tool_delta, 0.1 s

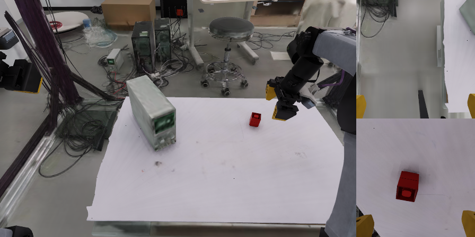R 313 445 506, -20 97 9, -6 8 -99, 81. L -354 258 354, 3 90 44, 100 -2 -2, 93. Camera 552, 0 70 71, 100 0 0

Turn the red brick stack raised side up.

R496490512498494515499
